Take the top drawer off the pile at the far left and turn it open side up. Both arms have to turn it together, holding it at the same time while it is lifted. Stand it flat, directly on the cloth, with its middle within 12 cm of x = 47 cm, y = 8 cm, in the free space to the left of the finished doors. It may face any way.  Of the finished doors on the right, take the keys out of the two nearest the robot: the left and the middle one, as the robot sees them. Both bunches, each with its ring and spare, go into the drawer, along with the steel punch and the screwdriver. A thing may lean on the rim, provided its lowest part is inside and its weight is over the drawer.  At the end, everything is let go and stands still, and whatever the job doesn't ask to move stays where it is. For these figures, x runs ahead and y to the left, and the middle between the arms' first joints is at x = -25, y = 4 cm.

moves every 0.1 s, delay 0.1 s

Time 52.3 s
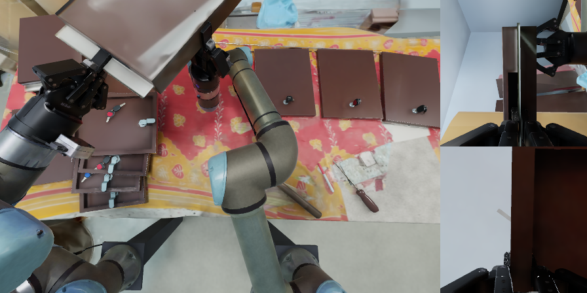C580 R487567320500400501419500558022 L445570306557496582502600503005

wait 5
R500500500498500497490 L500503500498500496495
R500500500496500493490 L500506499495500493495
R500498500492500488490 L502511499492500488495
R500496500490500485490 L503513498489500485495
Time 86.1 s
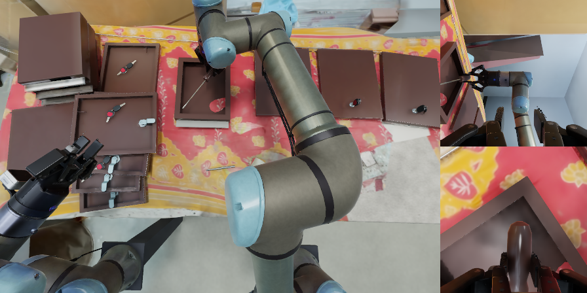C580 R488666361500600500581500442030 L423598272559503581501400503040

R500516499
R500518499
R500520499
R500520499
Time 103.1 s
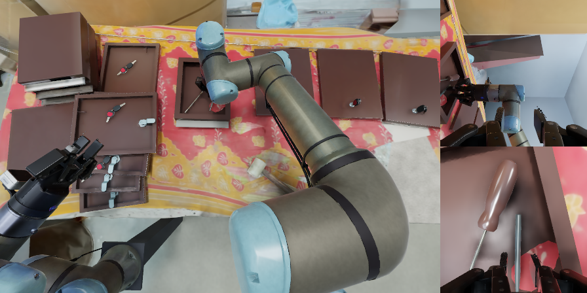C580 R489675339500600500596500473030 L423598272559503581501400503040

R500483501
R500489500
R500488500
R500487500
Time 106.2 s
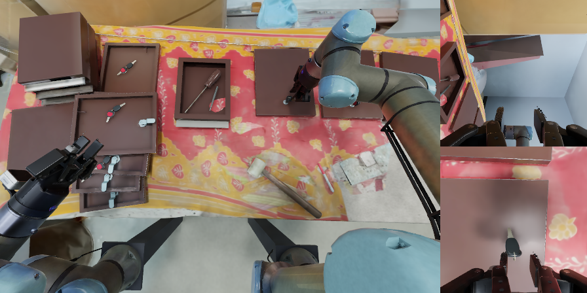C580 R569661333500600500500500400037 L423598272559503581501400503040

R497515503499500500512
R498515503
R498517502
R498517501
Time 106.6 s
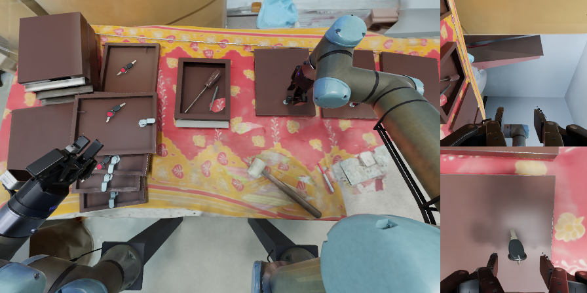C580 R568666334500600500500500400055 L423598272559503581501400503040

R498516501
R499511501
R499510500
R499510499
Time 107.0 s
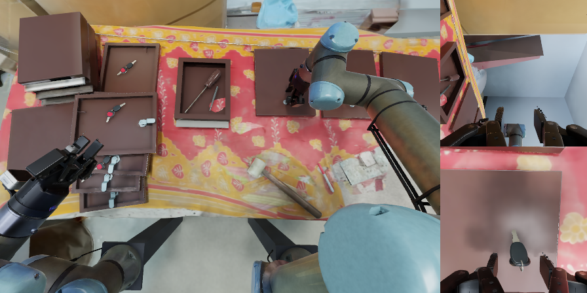C580 R568670335500600500500500400055 L423598272559503581501400503040

R499512499
R499510499
R499507500500499500460
R499504500500499500460
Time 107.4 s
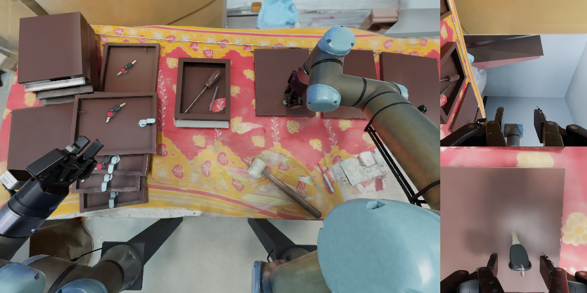C580 R568673335500600500500500400055 L423598272559503581501400503040

R499502500500499500460
R499502499500500500461
R499502499500500500475
R499502499500500500475
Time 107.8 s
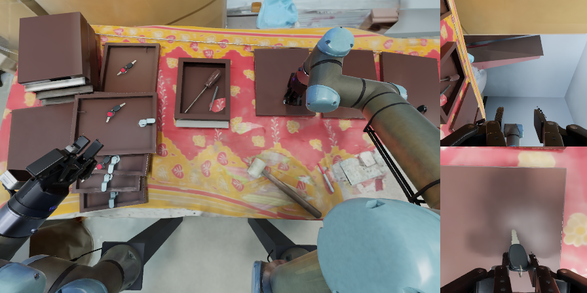C580 R568673335500600500501500400026 L423598272559503581501400503040

R499502499499500500475
R499502499
R499502499
R499502499
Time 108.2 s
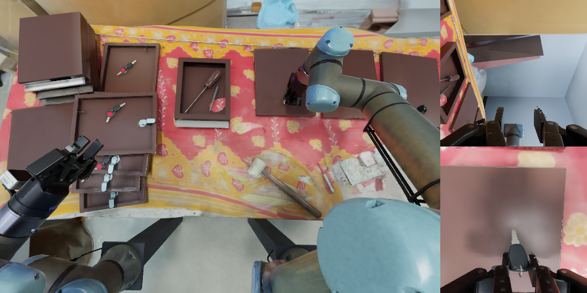C580 R568673335500600500500500400026 L423598272559503581501400503040

R499502499
R499498499
R499495499
R499492499
R500489501
R500488501
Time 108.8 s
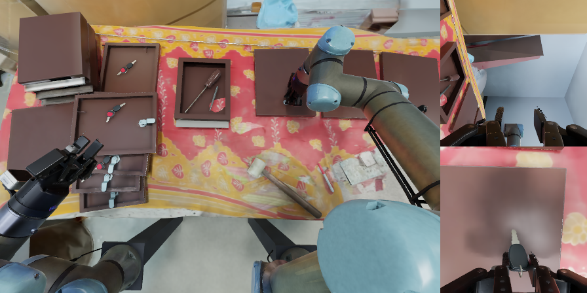C580 R568672334500600499500499400026 L423598272559503581501400503040

R500488501
R500489501
R500489501
R500493501
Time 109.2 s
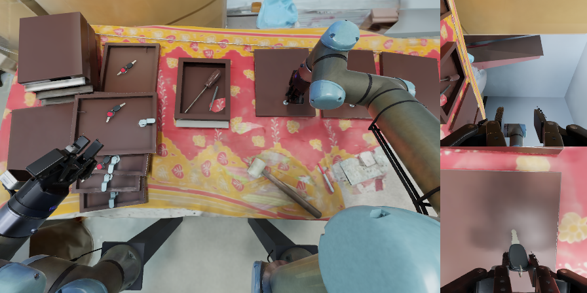C580 R568668335500600499500499400026 L423598272559503581501400503040

R500496501
hold
hold
R496498504
R485496513
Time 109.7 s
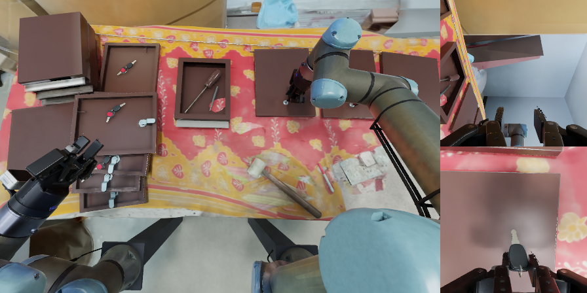C580 R568667335500600499500499400026 L423598272559503581501400503040

R469495525
R452495536
R436493543
R421492545
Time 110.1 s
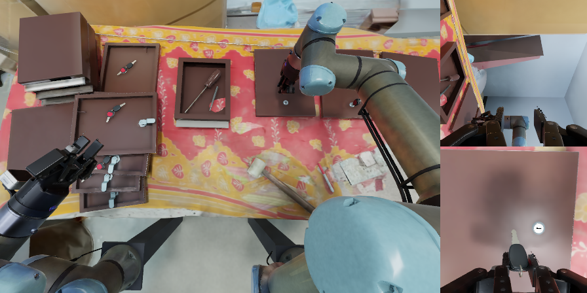C580 R555664345500600500500500400026 L423598272559503581501400503040

R408493542
R399494536
R393495528
R393496518
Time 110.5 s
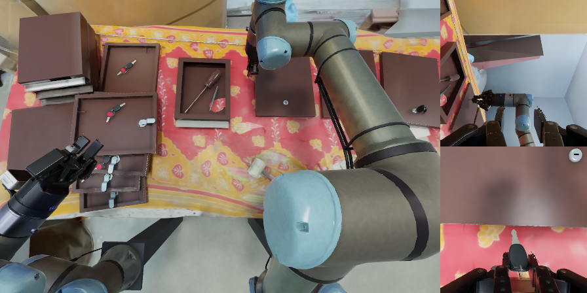C580 R521661360500600500501500400026 L423598272559503581501400503040

R397498508
R407500500
R420501495
R439502492
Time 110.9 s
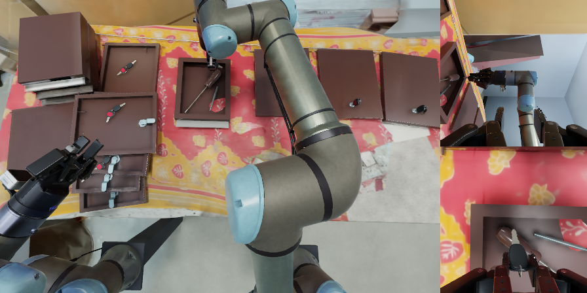C580 R485659363500600500501500400026 L423598272559503581501400503040

R462503493
R484503496
R497503499
R500503500
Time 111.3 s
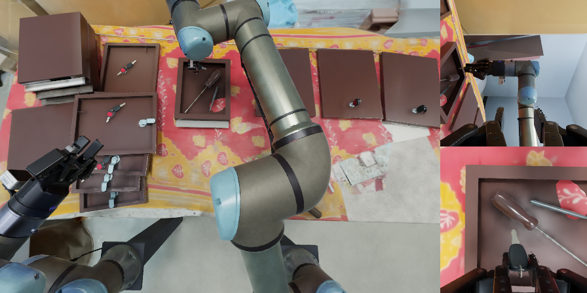C580 R472659361500600500501500400026 L423598272559503581501400503040

R500503500
R500503500
R501503500
R500502500
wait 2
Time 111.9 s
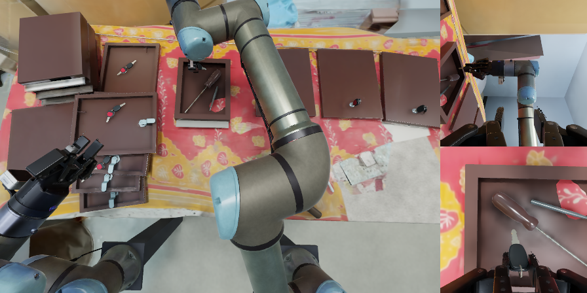C580 R472659361500600500501500400026 L423598272559503581501400503040

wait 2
R500506500
R500512500
R500513500
R500514500
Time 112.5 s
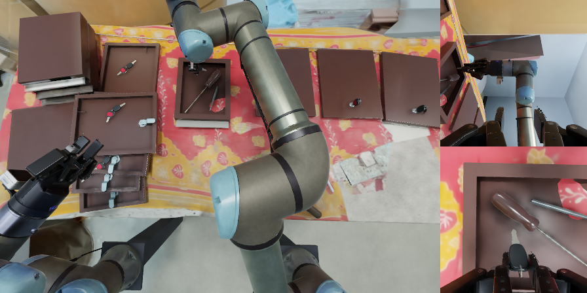C580 R472662361500600500501500400026 L423598272559503581501400503040

R500514500
R500517500
R500515500
R500514500
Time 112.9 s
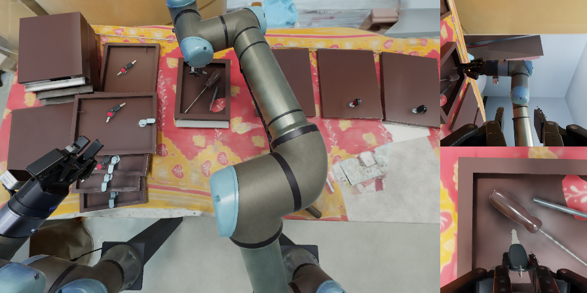C580 R472667361500600500501500400026 L423598272559503581501400503040

R500512499
R500511499
R500510500
R500508500
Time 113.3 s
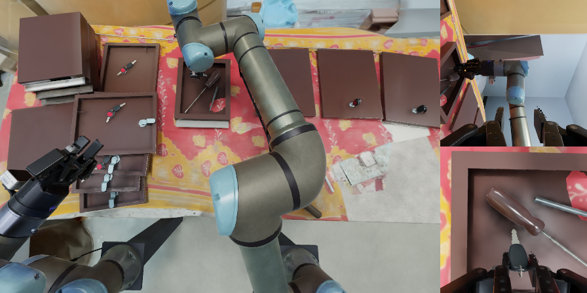C580 R472671361500600500501500400026 L423598272559503581501400503040

R500505500500500500521
R500502500500500500521
R500500500501500500521
R500500500500500500514
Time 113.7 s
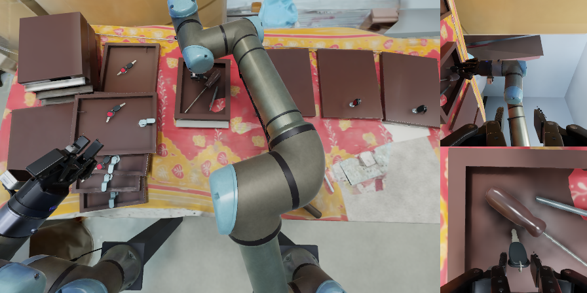C580 R472673361500600500501500400039 L423598272559503581501400503040

hold
R499496501
R500502499
hold
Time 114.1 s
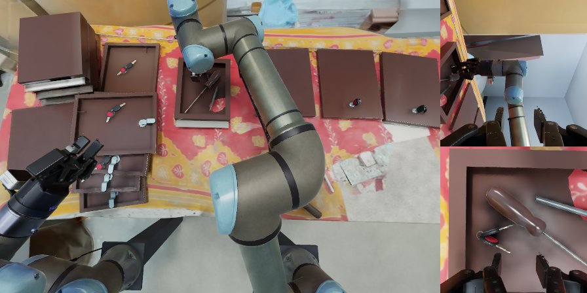C580 R472672361500600499500499400046 L423598272559503581501400503040

hold
hold
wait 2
R500493500
R500488500
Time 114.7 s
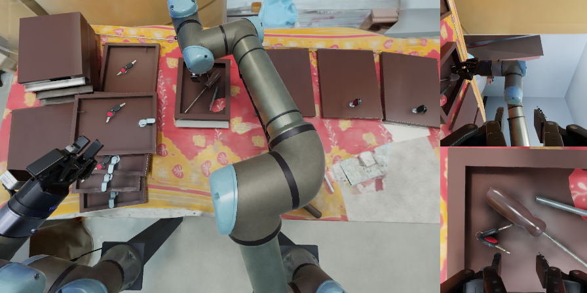C580 R472673361500600499500499400046 L423598272559503581501400503040

R500487500
R500485501
R500483501
R500486501
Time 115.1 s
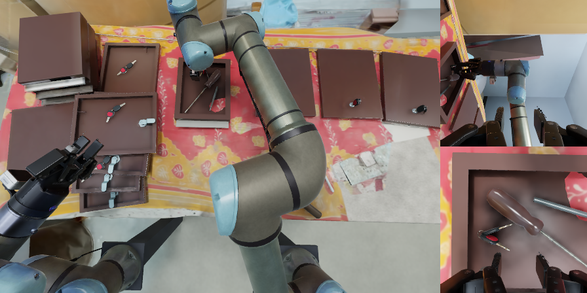C580 R472669361500600499500499400046 L423598272559503581501400503040

R500492500
R500497500
R500497500
R500498500
R500498500
hold
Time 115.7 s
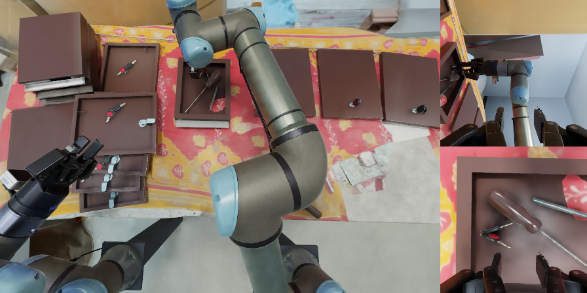C580 R472666361500600499500499400046 L423598272559503581501400503040

hold
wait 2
R510499503
R536498512
R576495522
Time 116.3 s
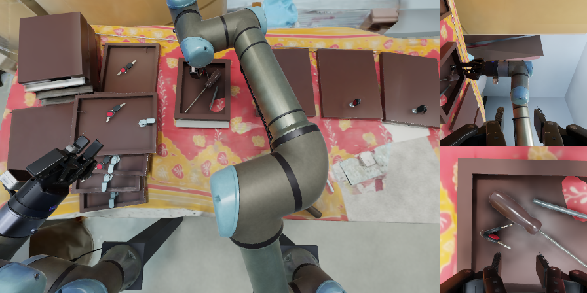C580 R474666362500600499501499400046 L423598272559503581501400503040

R616493527500501500500
R648491523
R603494513
R615494505501501500500
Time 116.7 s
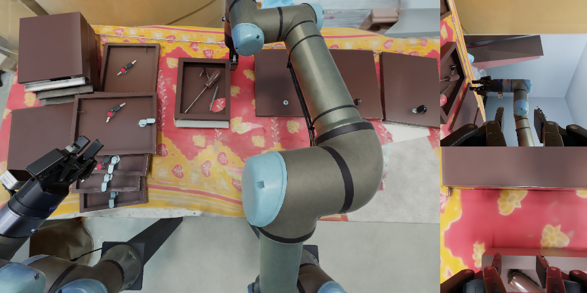C580 R515664370500600499500499400046 L423598272559503581501400503040

R640495494
R624495493
R622495481500501500500
R635496466
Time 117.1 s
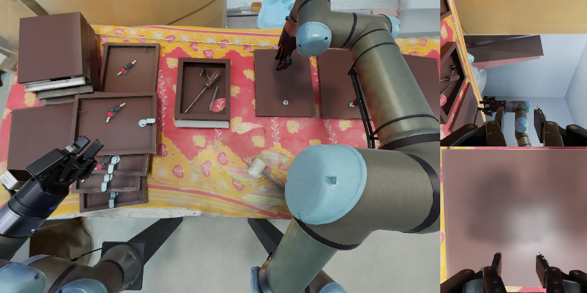C580 R558662368500600500499500400046 L423598272559503581501400503040

R620496468
R606496460
R608498448500501500500
R594498454
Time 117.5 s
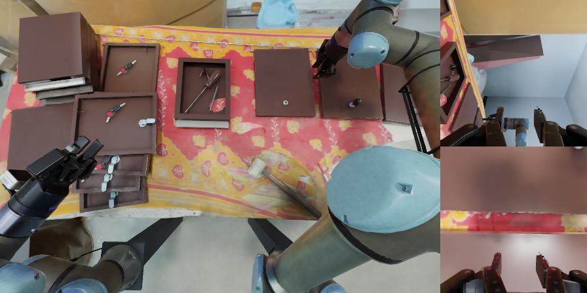C580 R593661359500600500499500400046 L423598272559503581501400503040

R574498455
R567500453
R576500443500501500500
R545500464
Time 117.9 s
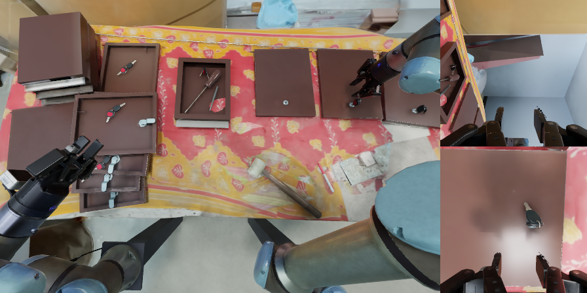C580 R632660337500600500497500400046 L423598272559503581501400503040

R519500484
R505500496
hold
hold
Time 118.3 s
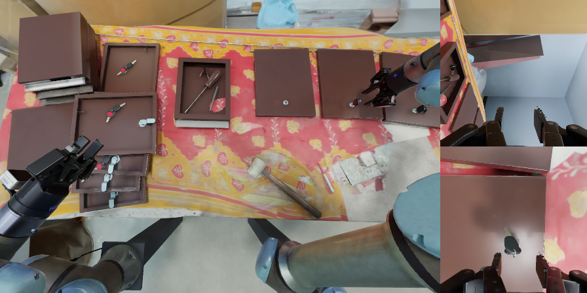C580 R640660330500600500497500400046 L423598272559503581501400503040

hold
R500506502500500500509
R500511504500500500509
R499514505500499500509
R499516504
R499517503
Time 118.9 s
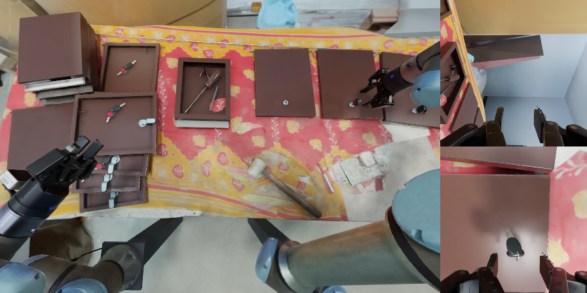C580 R640662331500600500497500400055 L423598272559503581501400503040

R499519502
R498518501
R499517501
R499512500
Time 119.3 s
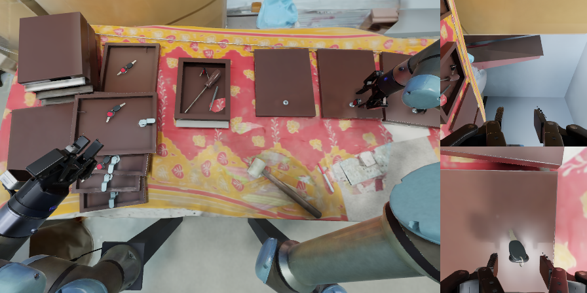C580 R640668332500600500498500400055 L423598272559503581501400503040

R499511500
R499511500
R499513500
R499512500
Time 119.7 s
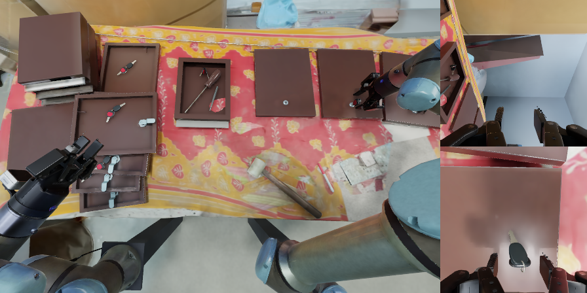C580 R640672332500600500498500400055 L423598272559503581501400503040

R499509500499500500460
R499506500499500500460
R499503500499500500460
R499502499500500500461
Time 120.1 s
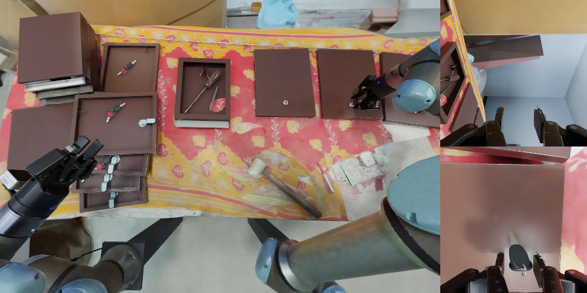C580 R640674332500600500498500400033 L423598272559503581501400503040

R499502500500500500475
R499502500500500500475
R499502500500500501475
R499502499
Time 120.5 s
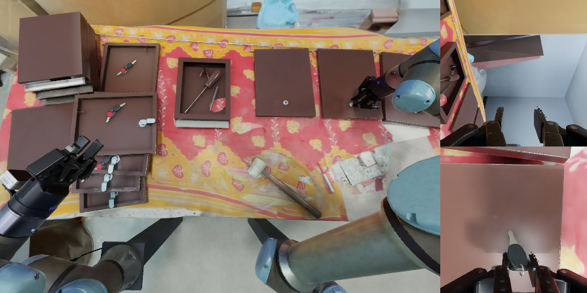C580 R640674332500600500498500400026 L423598272559503581501400503040

R499502499
R500502499
R500502499
R500498499
R500495499
R500492499
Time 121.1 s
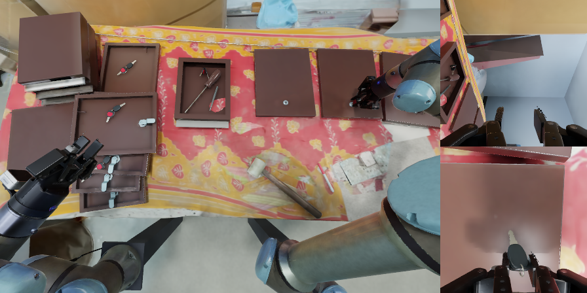C580 R639674333500600501498501400026 L423598272559503581501400503040

R501489500
R501488500
R501488500
R501488500
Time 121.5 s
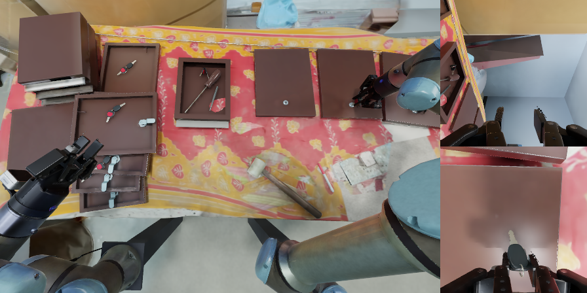C580 R639671332499600500498500400026 L423598272559503581501400503040

R501488501
R501492500
R501496500
hold
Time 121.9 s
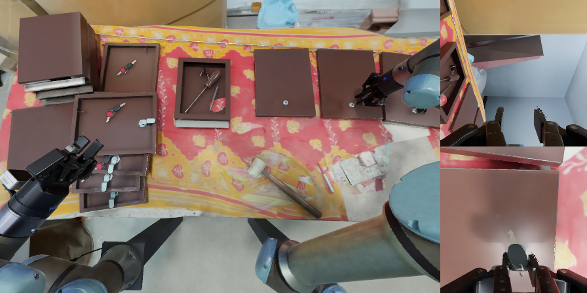C580 R639668332499600500498500400026 L423598272559503581501400503040

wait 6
R493499504
R471498514
R439496528
R405495538
R377495541
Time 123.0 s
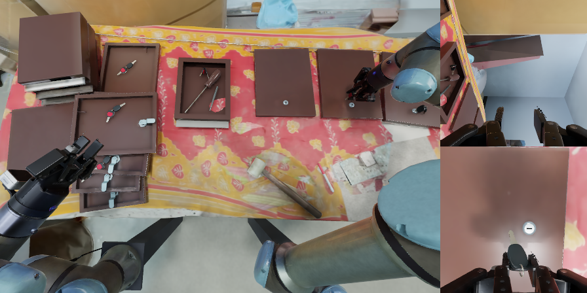C580 R630667337500600501498501400026 L423598272559503581501400503040

R353496537
R400498521
R390497513
R368496506
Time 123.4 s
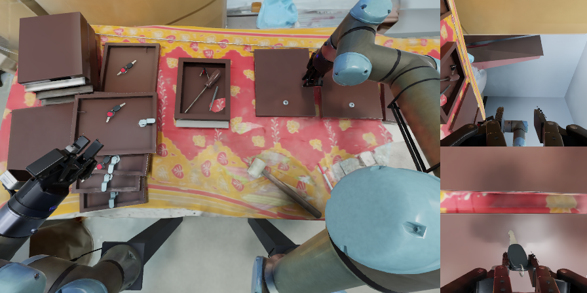C580 R582664350500600501497501400026 L423598272559503581501400503040

R383496504
R386497493
R372496482
R387497484
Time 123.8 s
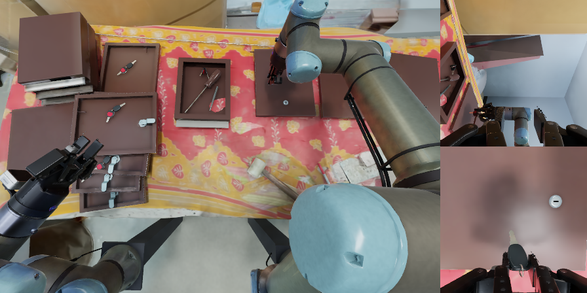C580 R539662350500600501497501400026 L423598272559503581501400503040

R400498476
R399497469
R376496457
R410498463
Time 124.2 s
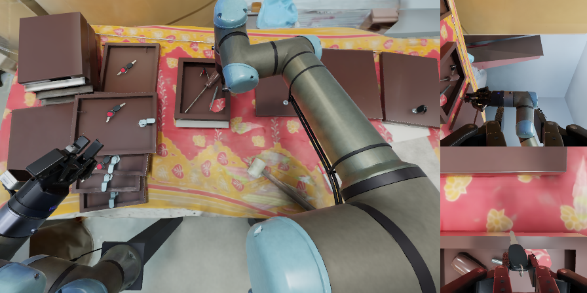C580 R496660340499600501498501400026 L423598272559503581501400503040

R445500474
R476501488
R494502497
R499502500
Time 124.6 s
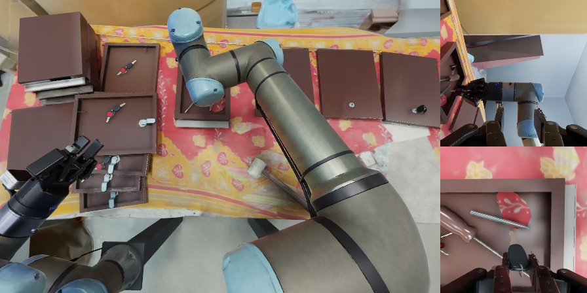C580 R477659331499600501498501400026 L423598272559503581501400503040

R499502500
hold
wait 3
R500506500
R500512500
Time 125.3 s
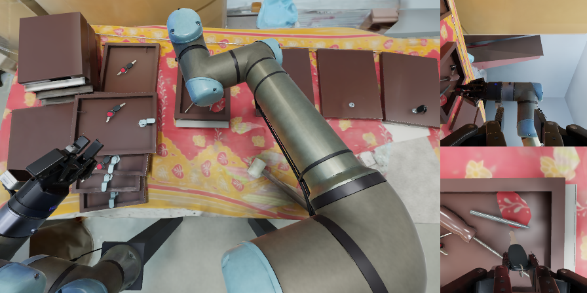C580 R477659332500600500498500400026 L423598272559503581501400503040

R500514500
R500514500
R500515500
R500516499
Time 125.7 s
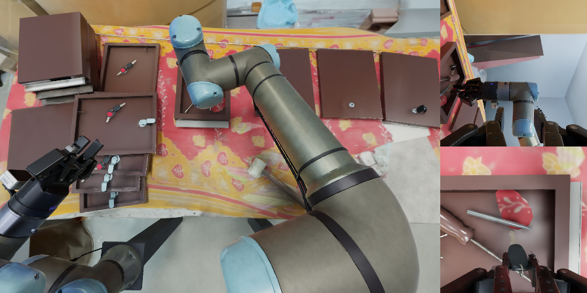C580 R477664332500600500498500400026 L423598272559503581501400503040

R500515499
R500513499
R500512500
R500511500
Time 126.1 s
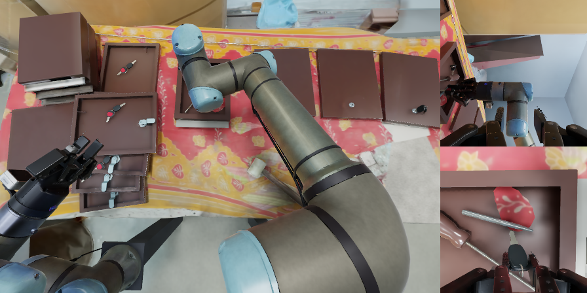C580 R477668331500600500498500400026 L423598272559503581501400503040

R500510500
R501509500
R501505500500500500521
R501503500500500500521
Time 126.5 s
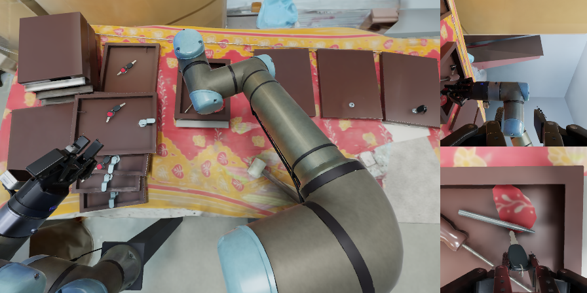C580 R477672331500600500498500400026 L423598272559503581501400503040

R500501500500500500521
R500501500500500500514
hold
hold
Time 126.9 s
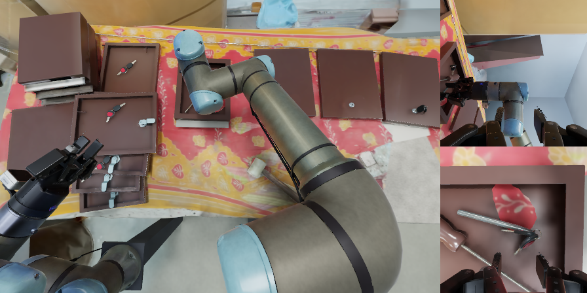C580 R477673331500600500498500400046 L423598272559503581501400503040

hold
hold
hold
hold
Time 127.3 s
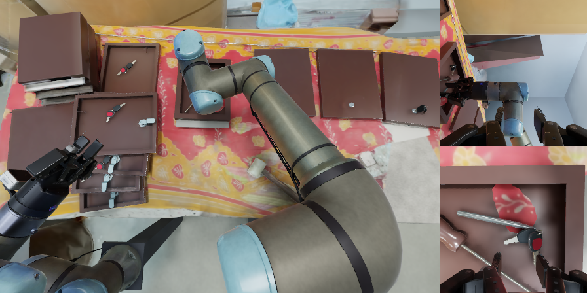C580 R477673331500600500498500400046 L423598272559503581501400503040

hold
hold
R500494500
R500488500
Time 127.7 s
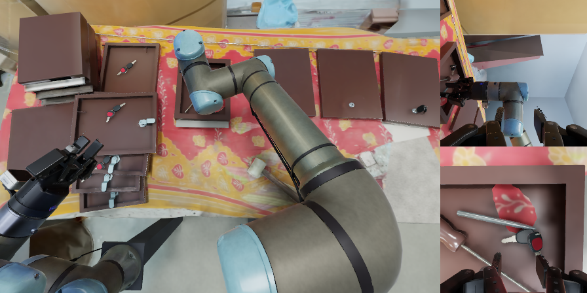C580 R477673331500600500498500400046 L423598272559503581501400503040

R500486500
R500483501
R500483501
R500485501
